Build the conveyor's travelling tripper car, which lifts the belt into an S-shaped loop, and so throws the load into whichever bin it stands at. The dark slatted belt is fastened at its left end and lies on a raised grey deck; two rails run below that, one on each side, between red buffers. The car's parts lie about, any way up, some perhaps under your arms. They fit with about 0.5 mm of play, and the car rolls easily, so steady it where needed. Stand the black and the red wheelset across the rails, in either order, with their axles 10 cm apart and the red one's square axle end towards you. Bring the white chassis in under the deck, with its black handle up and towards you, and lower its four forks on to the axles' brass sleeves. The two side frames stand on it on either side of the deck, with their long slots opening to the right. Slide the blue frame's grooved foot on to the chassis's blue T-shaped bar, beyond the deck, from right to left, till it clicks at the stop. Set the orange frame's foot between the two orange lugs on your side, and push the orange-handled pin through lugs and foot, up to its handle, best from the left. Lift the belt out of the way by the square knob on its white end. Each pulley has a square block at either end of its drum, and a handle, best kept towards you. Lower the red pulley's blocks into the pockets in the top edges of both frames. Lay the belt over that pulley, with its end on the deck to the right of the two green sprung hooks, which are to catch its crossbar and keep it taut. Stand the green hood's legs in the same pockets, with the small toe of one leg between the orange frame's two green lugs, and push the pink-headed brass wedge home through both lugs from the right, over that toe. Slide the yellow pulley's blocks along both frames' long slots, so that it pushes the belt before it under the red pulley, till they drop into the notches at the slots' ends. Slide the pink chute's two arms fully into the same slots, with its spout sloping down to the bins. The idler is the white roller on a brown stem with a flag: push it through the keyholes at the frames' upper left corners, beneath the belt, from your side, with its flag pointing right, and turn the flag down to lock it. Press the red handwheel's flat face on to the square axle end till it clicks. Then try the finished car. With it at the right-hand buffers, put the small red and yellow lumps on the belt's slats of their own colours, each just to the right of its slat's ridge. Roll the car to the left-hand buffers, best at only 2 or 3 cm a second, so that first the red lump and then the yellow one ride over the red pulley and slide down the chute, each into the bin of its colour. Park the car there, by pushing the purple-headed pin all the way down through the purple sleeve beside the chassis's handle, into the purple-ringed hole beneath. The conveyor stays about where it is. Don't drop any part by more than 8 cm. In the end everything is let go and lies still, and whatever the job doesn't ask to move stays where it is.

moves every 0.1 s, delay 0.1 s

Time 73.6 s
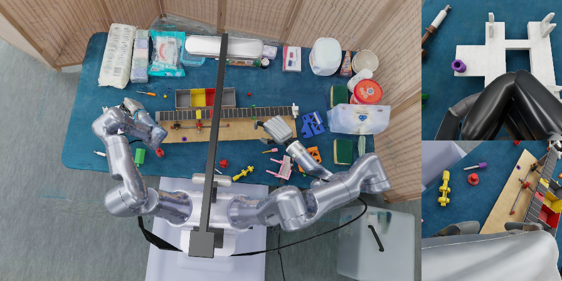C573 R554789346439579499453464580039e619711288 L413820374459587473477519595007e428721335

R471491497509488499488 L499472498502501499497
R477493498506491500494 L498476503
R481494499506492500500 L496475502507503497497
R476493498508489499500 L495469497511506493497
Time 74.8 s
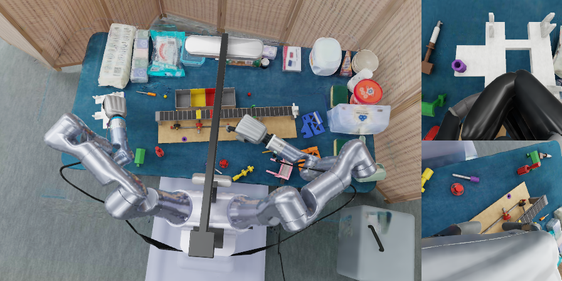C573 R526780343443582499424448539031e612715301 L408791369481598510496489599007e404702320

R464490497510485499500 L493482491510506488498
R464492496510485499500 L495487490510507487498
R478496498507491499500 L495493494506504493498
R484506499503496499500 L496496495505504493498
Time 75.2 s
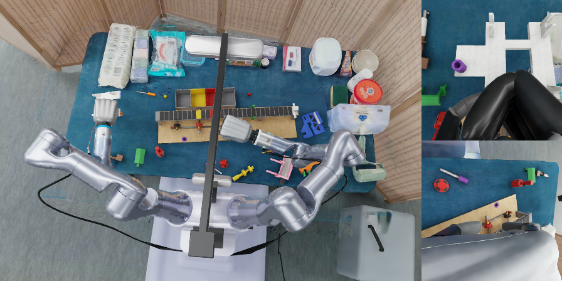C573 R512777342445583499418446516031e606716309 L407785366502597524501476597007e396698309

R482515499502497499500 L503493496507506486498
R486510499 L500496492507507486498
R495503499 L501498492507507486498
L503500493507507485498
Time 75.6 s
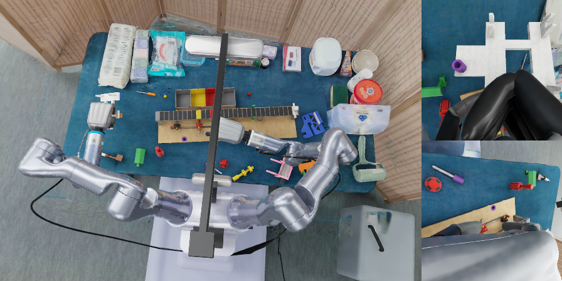C573 R507780342446584499417446511031e603719311 L408783363524592532503467594007e392700303

L504502493506507485498
L506503493506507485498
L508503493506507485498
L510503493506507484498
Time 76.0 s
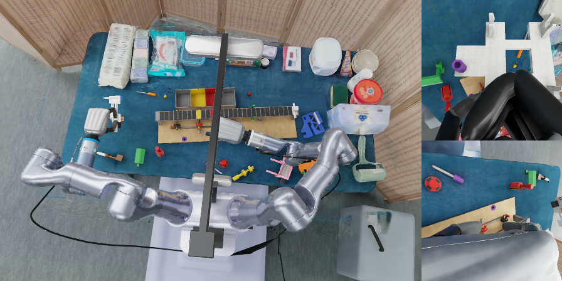C573 R507780342446584499417446511031e603719311 L411785359551579535502458591007e389710298

L511502493505507483498
L513501493505507483498
L514500493504507484498
L518499493503507483498
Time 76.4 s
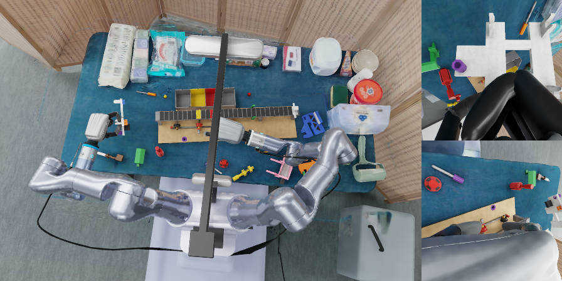C573 R507780342445584499417446511031e603719311 L416786356570563533499454589007e389720295

L520497493502506482498
L524496491500506482498
L526494490499506483498
L530491490497505483498
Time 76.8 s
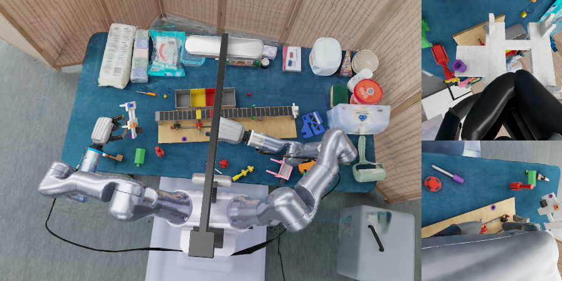C573 R507780342445584499417446511031e603719311 L425785352588539526494456590006e391729294

L532490489495505483498
L536488490493505483498
L536488491491505484498e499495503
L524492495494503489498e499496500
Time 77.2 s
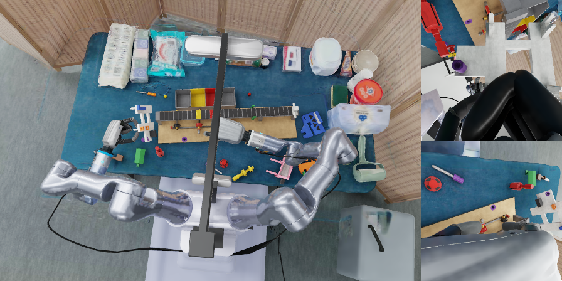C573 R507780342445584499417446511031e603719311 L437782348596522518490466594006e391730295

L523493497495502490498
L531493496492502486498
L525495496494503489498
L524497497493502490498
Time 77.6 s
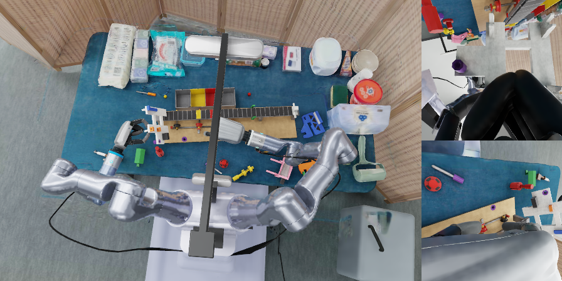C573 R507780342445584499417446511031e603719311 L447780347599508514488478597006e392730296

L531497497491502487498
L539499497489503483498
L537501499489502484498
L537503501489502484498
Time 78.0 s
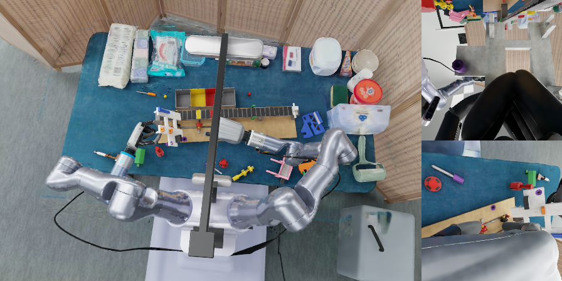C573 R507780342445584499417446511031e603719311 L461781345599489512488497599006e395734299

L537503503488502484498
L534505503489502486498
L529503502491501488498
L523502502493501490498
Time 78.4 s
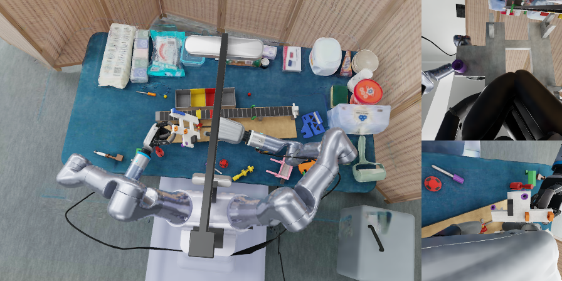C573 R507780342445584499417446511031e603719311 L474783346595472514490516598006e399739302

L514499502497501494498
L511500502498500496498
L511500502497500495498
L513500501497501494498
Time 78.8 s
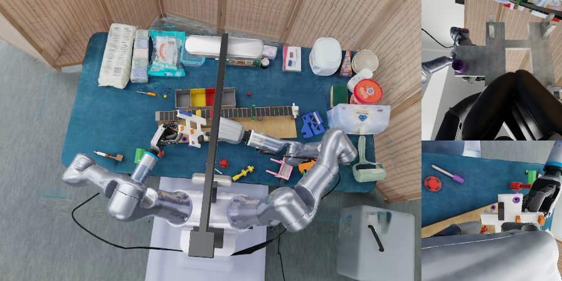C573 R507780342445584499417446511031e603719311 L478784347593466516492521597006e401742303

L510499502498501496498
L509499502498500497498
L508498501498500496498
L509499501499501496498
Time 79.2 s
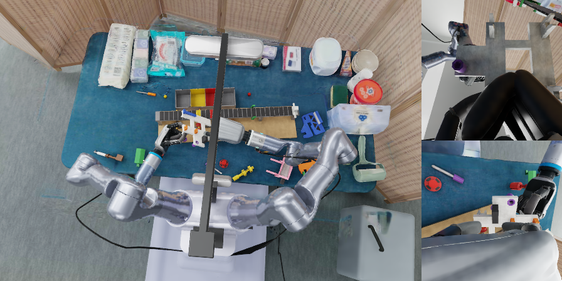C573 R507780342445584499417446511031e603719311 L482785347591462517493526596006e403744304

L508500501499501497498
L506499501
L503498501
L502497501
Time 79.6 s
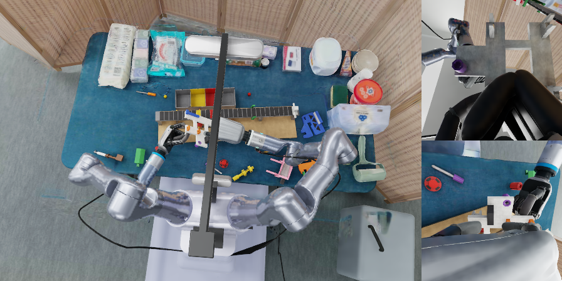C573 R507780342445584499417446511031e603719311 L484786347590460517495529596006e404745304

L501497501
L501497501
L501497501
L501498501
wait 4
R497505500
R494509499499500500500
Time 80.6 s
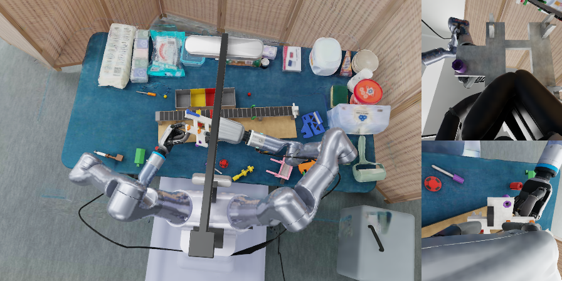C573 R507781342445584499417446511031e602720311 L485785347590459517495528596006e404745305

R494509499
R496508500
R497508500499500500500
R497507499
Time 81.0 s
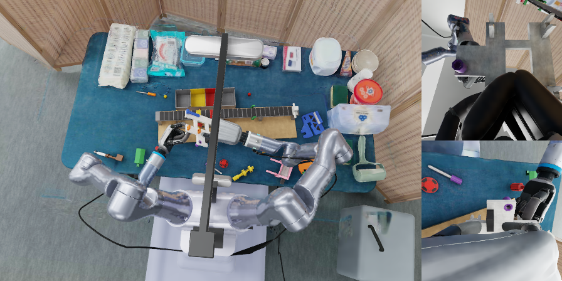C573 R505784342445584498417446511031e601723312 L485785347590459517495528596006e404745305

R496507498
R497506499499500500500
R498506499499501500485
R498505499499501500485
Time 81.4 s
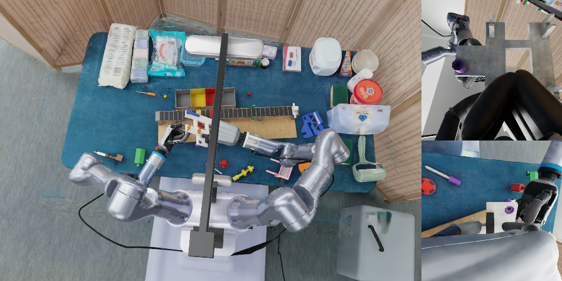C573 R503786341445583498417446512022e600725312 L485785347590459517495528596006e404745305

R500503499499500500481
R500501500499500500486
R500500500500500500492
R500501500500500500492
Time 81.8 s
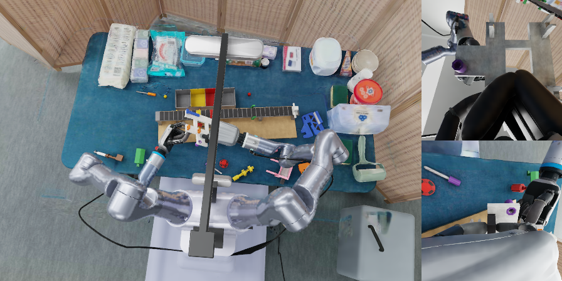C573 R503787341445584498417446512012e600726312 L484785347590459517495528596006e404745305

R500501499500500500492
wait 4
L500500499500500500514
L500500499500500500511
hold
hold
hold
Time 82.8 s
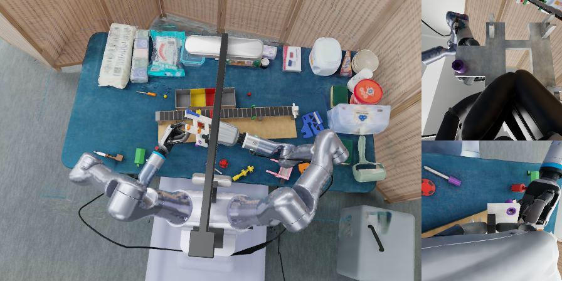C573 R503787341445584498417446512012e599726312 L485785347590459517495528596009e404745305

hold
L498501500500500499514
L496502500500499500514
L486506498500499501508
L475510496
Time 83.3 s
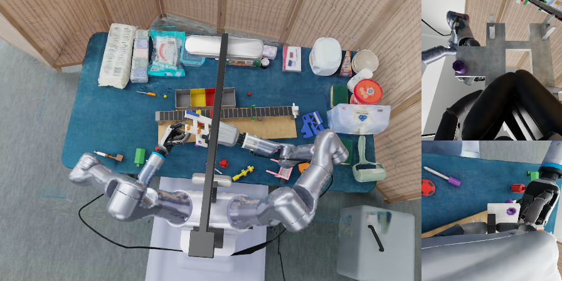C573 R503787341445583497417446512012e600725312 L484785347589458517495528596019e404745304

R506501501501497493492 L468499498503498507500
R511502500502495486492 L468485500506497512500
R509500502503496489492 L478484502504498508500
R511496496504496488492 L481488503504498510500
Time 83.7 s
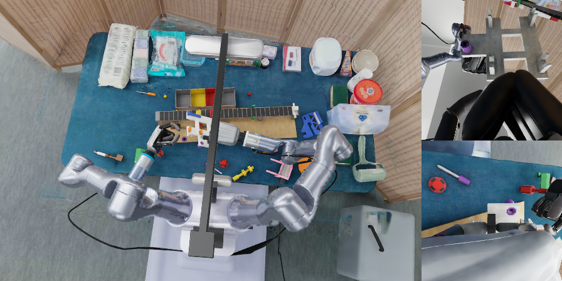C573 R505788341454589497411455508012e600718313 L473783346593466517491523597019e399739302

R515493491506495484492 L478487503506497515500
R513492488508495482492 L473488505508496517500
R511496487509496482492 L473493505507496517500
R497508485509497484492 L475496504506497517500
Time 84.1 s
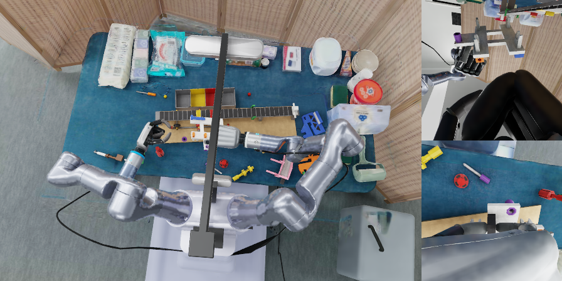C573 R510786337476597504403476498012e601705313 L465779347597485518484511598019e394730302

R485520484509498486492 L475498504506497516500
R486518485503499491492 L482499503504498511500
R485519489500501495492 L485499503504498509500
R481524496505501495492 L485499503504498510500
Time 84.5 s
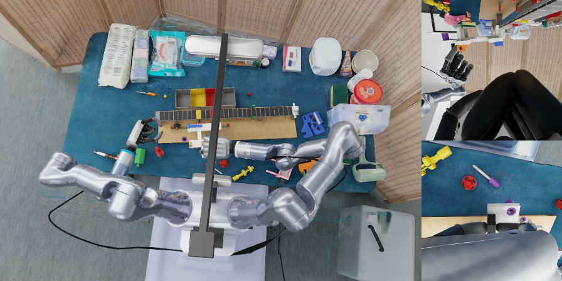C573 R506793333494598519400496493012e601710313 L457779348598505520480499598019e392724300

R478527489501501496492 L483499503504498511500
R484518492499502498492 L487499502503499508500
R489516499501502499492 L489499502502499506500
R491517503 L490500502502499507500
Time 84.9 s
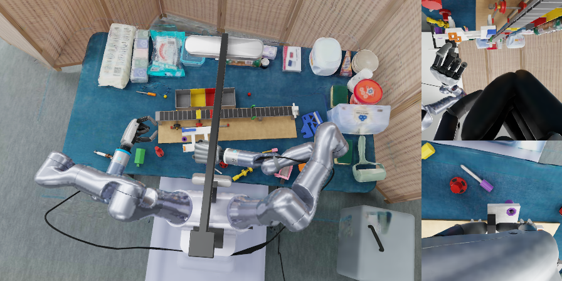C573 R500801330499598522400500493012e597720316 L452778349597515521480493598019e391721300

R492516502501501500492 L490500502502499506500
R493512503502501501492 L491500501502499504500
R494509503 L492500501502499504500
R496508503501501500492 L494499502501499504500
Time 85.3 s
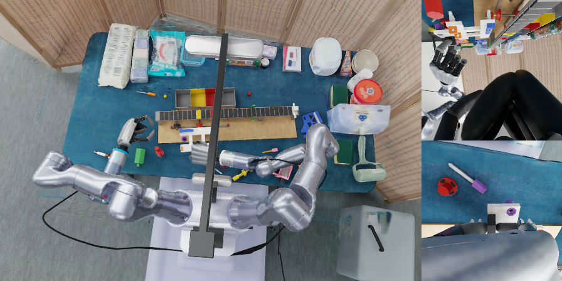C573 R496807331498597524400500495012e593726317 L450779349595521522480489597019e390720299

R496507502 L494499502501499503500
R496506501501501500492 L495500501501499503500
R496506502 L495500501501499503500
R497506502 L494499501
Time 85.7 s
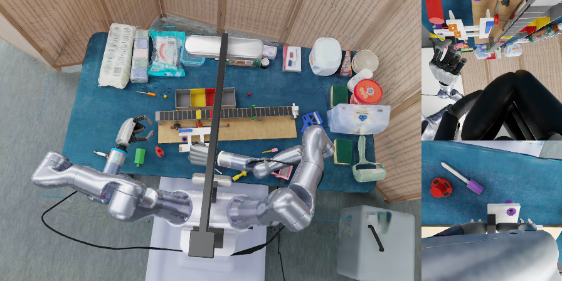C573 R495810331499597525400500496012e591730317 L448779349594525523480487597019e390719299

R498504502501501500492 L495499501501499502500
R499502501 L496500501
L497500501
L498500501
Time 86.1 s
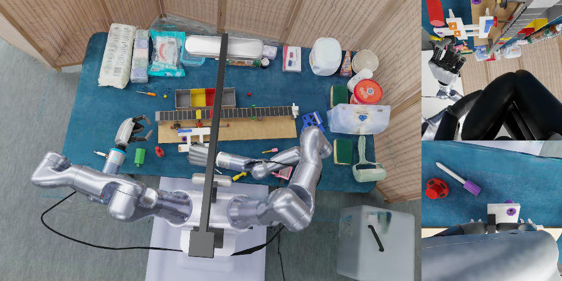C573 R494811332499597526400500496012e590731317 L447778349594526523480486597019e390719299

L498500501
L498499501
L498500501
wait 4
R500500510
R499501520499500500492
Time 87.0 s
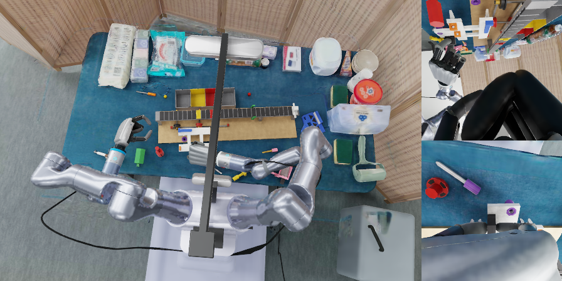C573 R494811332499597525400500497012e590731317 L447779349593526524479486597019e390719299

R499499527
R499499526501500499492
R500499526
R499499526500500499492
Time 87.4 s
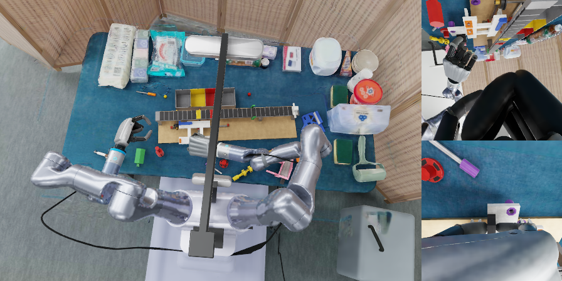C573 R494812342499597523400500498012e589730318 L447779349593526524479486597019e390719299

R499499527
R499499526
R499499525
R499498522
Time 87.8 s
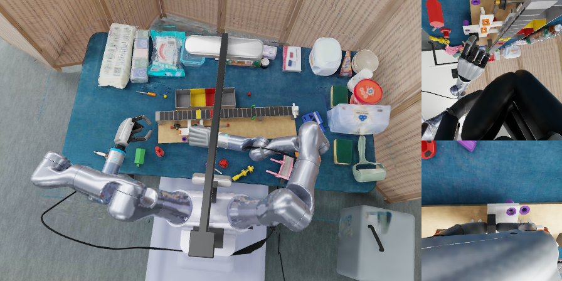C573 R494812351500598522400500499012e587728320 L447779349593526524479486597019e390719299

R500498517
R500494513
R498489511499500500492
R497487508497500500492
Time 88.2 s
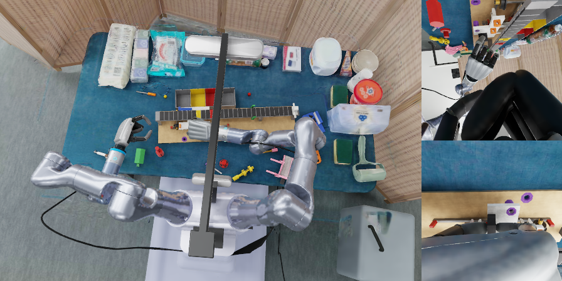C573 R493810357500598522400500498011e583724323 L447779349593526524479486597019e390719299

R499488506496499499492
R500493503
R500497504
hold
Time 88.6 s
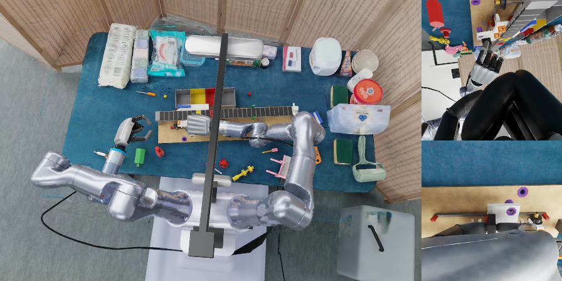C573 R493807359500599517400500498011e580718325 L447779349593526524479486597019e390719299

hold
hold
R500499500
R500498500
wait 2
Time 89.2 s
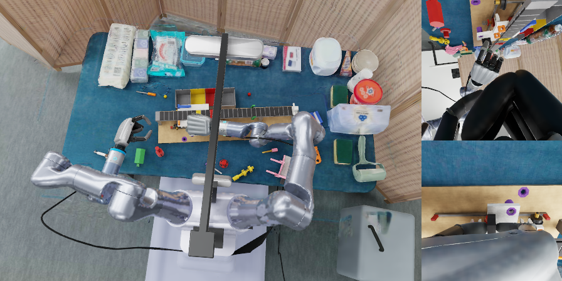C573 R493807359501598517400501498011e580718325 L447779349593526524479486597019e390719299

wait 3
R494499500
R489499500
R486499499
R491500499
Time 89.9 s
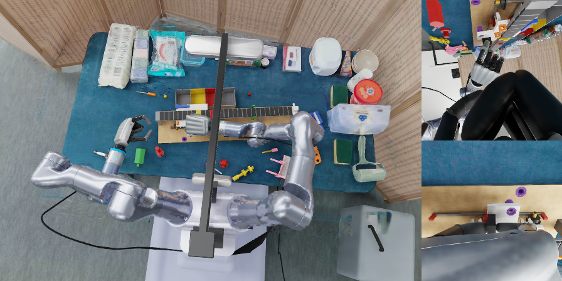C573 R491807359501598518400501498011e579718326 L447779349593526524479486597019e390719299

R493500499
R493500500
R492501499
R491501499
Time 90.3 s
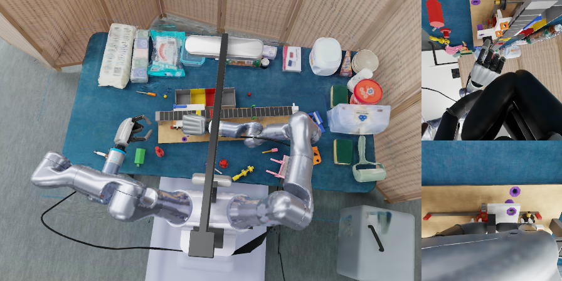C573 R488807359501598518400501498011e578719326 L447779349593526524479486597019e390719299

R491501499
R495501499
R498501499
hold
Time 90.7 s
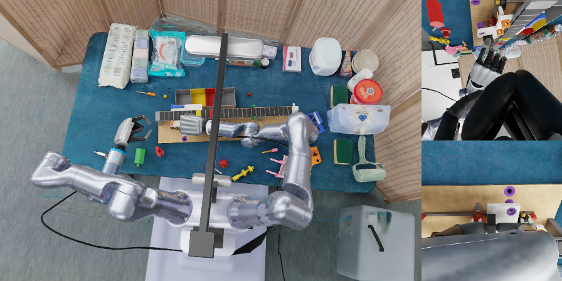C573 R485807359500598518400501498011e577721326 L447779349593526524479486597019e390719299

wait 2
R500503497502500500492
R500505495505500500492
R500506494504501501492
R500505494
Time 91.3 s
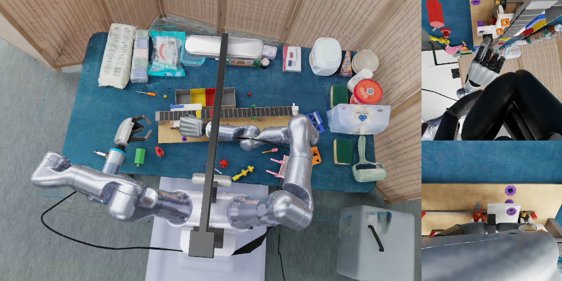C573 R485808359501597524400502497011e578724325 L447779349593526524479486597019e390719299

R501505497
R500506499
R501505499
R502504498
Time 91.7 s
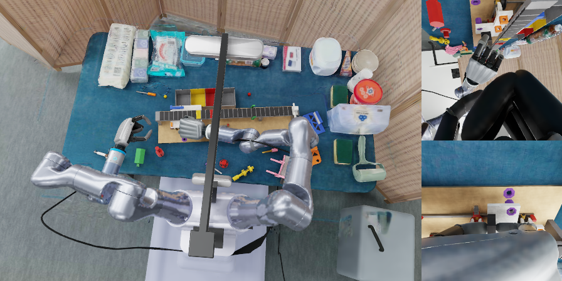C573 R485809358500597524400500498011e579727324 L447779349593526524479486597019e390719299

R502502499
R502502499
R502502499
R502502499
R501502499
R501502499
R501502499
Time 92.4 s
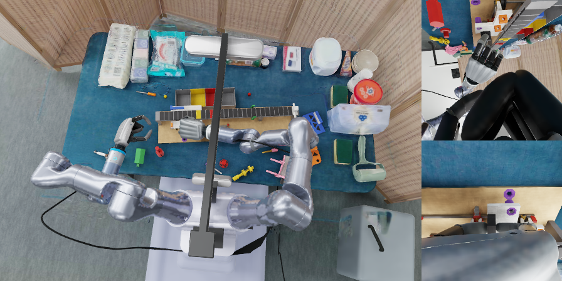C573 R485809358500597524400500498011e579727324 L447779349593526524479486597020e390719299

hold
hold
R501498499
R501495500
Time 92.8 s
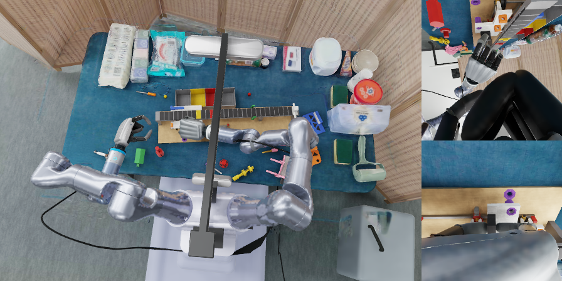C573 R485809358500597524400501498011e579727324 L447779349593526524479486597020e390719299

R500495500
R498496500
R498497500
R498498501
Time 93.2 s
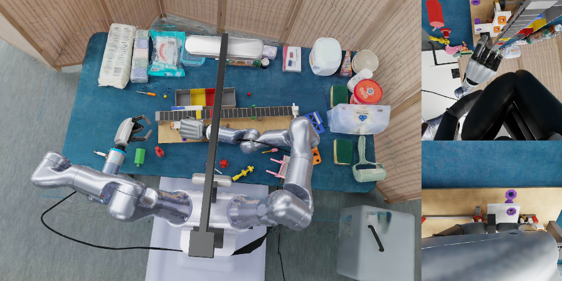C573 R486809358501597523400501498011e579726324 L447779349593526524479486597020e390719299

R498498501
R498497501
R498498501
R498498501
